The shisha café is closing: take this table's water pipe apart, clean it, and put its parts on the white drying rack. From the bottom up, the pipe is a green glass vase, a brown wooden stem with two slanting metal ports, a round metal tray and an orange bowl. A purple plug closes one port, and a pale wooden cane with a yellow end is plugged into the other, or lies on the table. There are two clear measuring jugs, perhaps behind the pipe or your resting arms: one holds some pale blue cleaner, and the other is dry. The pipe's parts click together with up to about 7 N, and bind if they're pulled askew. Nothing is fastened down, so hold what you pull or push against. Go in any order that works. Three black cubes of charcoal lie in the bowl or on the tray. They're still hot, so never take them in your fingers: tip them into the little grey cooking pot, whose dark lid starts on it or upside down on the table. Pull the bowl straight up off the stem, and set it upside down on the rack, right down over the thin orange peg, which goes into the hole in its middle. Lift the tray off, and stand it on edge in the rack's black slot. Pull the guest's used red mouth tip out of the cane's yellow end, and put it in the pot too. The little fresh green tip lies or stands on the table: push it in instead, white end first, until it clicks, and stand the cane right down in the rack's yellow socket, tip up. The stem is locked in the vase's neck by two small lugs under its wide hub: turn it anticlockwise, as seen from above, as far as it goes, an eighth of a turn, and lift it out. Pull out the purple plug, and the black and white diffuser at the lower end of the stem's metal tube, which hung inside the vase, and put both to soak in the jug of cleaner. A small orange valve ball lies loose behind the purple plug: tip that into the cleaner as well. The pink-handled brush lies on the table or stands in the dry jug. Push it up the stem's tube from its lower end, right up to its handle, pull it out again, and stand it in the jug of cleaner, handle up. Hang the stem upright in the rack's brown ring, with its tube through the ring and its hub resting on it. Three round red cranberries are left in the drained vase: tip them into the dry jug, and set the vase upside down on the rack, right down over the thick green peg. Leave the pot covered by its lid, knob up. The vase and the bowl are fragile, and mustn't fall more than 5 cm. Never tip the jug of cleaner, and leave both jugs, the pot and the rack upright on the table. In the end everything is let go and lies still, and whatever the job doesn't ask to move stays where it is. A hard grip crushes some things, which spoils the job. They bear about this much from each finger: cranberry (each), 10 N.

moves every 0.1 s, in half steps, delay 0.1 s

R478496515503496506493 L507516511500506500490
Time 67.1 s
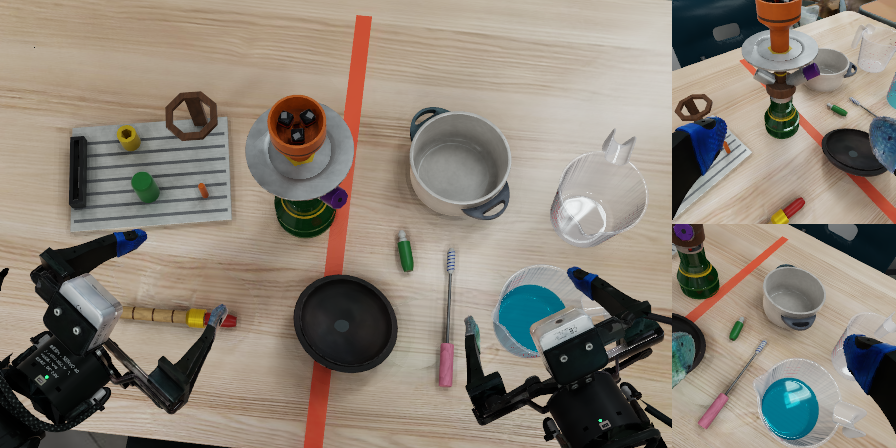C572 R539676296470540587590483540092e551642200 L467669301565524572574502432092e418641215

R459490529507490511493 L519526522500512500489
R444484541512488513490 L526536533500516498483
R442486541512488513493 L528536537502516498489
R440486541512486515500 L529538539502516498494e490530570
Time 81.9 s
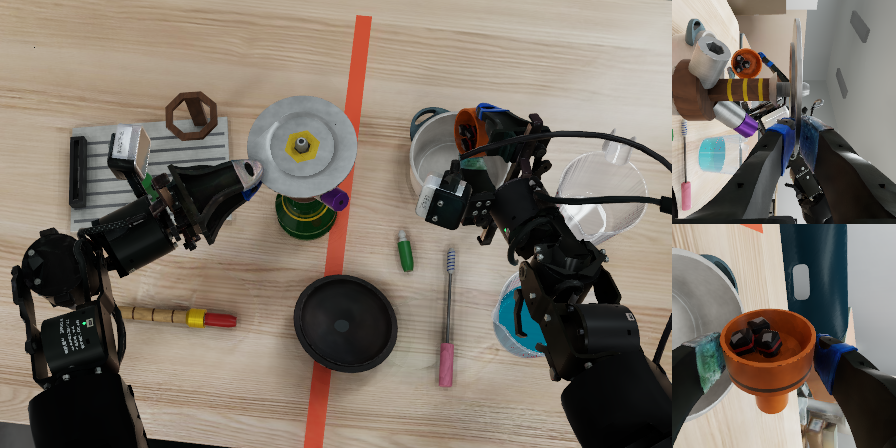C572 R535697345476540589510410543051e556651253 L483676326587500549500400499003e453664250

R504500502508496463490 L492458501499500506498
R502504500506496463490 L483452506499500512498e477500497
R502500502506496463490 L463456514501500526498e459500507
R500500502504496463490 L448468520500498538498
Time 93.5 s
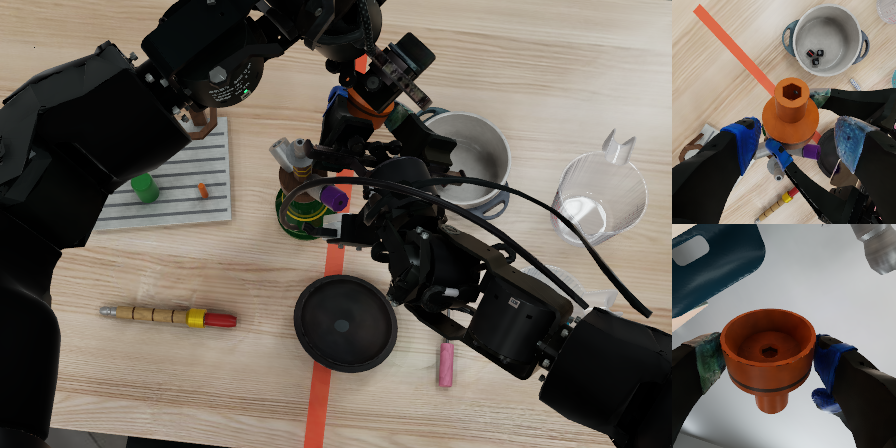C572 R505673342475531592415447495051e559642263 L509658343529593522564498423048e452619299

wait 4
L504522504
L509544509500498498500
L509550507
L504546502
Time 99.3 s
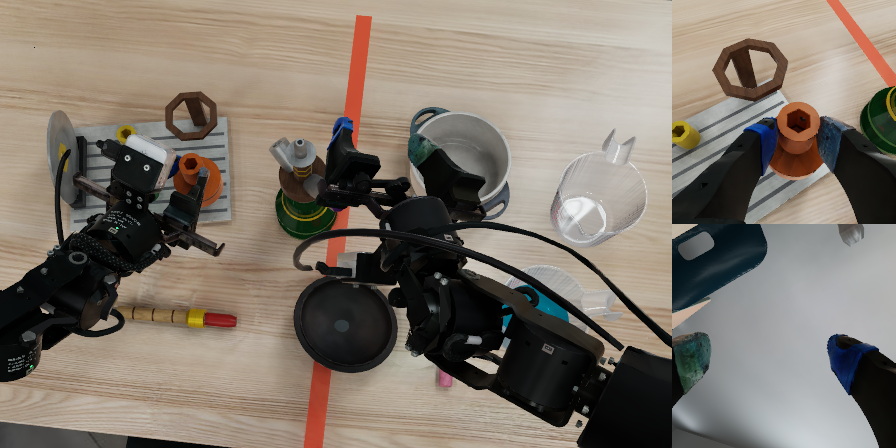C572 R509669332476531592415448495072e565640256 L462702338540548578589501454025e413645263

L502508498
L504504498
L504504498
L504504498
L504502498
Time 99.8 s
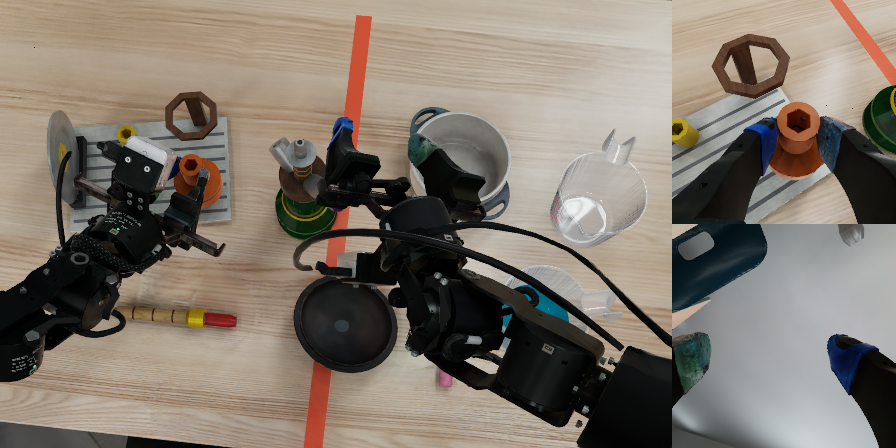C572 R509669332476531592415448495072e565640256 L462702338540548578589501454025e414645263

L502502498
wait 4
L500504498500502502490
L500510496502500504490
L500510498
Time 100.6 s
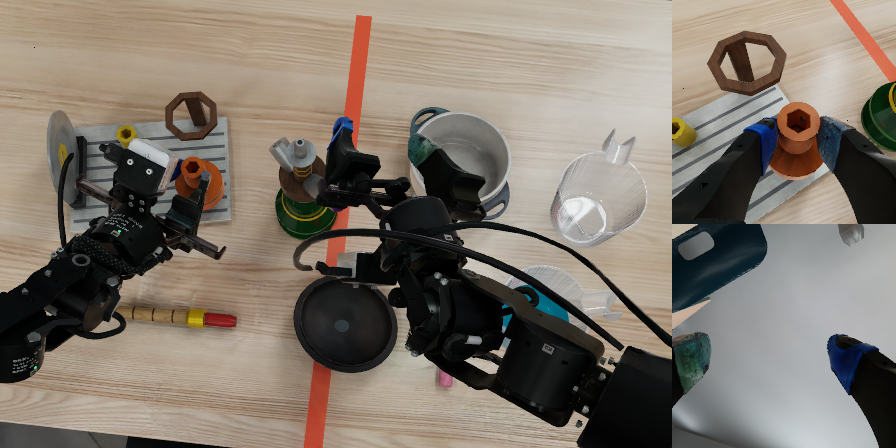C572 R509669332476531592415448495072e565640256 L462703337541548578588502453025e414646263

L500510502
L499508506
L498510504
L498512502
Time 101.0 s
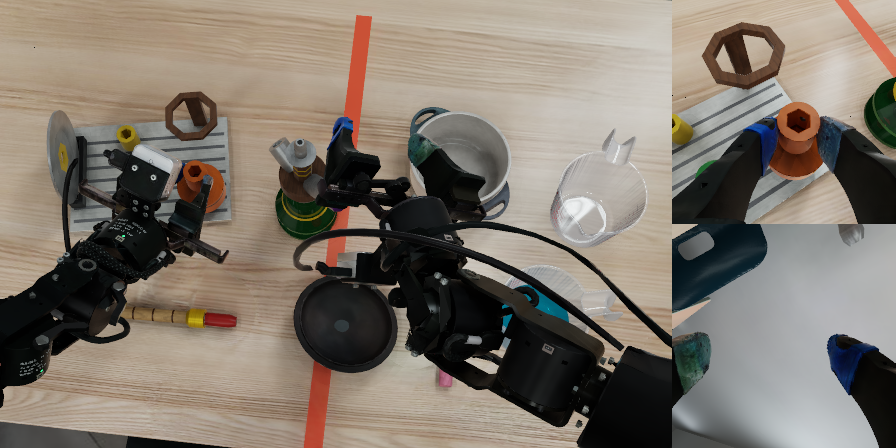C572 R509669332476531592415448495072e565640256 L462705337540548578589502454025e416647263

L500514502
L500514502
L500514502500502500490
L500508502500502500525
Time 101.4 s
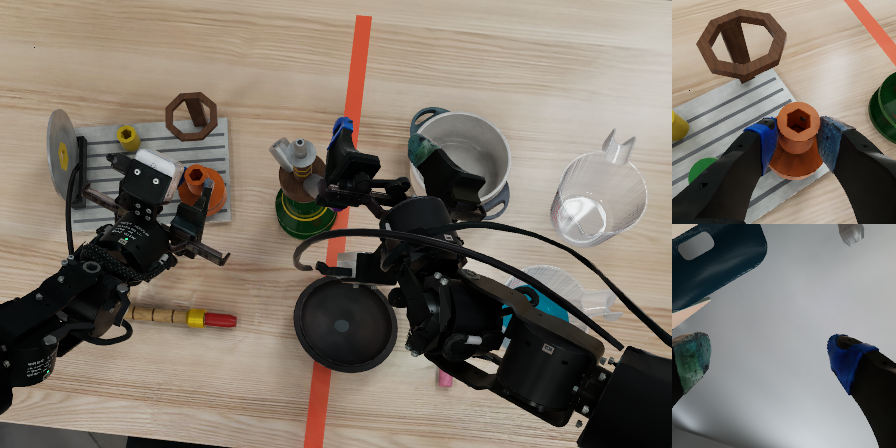C572 R509669332476531592415448495072e565640256 L462708337540548578588502453025e417648263

L498502502500500500525
L498500502500500500517
hold
hold
